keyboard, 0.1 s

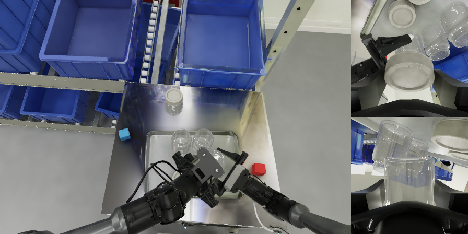R 136 713 216, -72 24 65, -58 30 -76, 74. L 88 621 161, 47 74 49, -61 -13 78, 73. Camera 819, 1 88 48, 100 -1 0

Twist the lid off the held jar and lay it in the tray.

R> d10 f4 w1 k2 e1 j1 x17 L> d4 f11 s2 k1 j2 x15
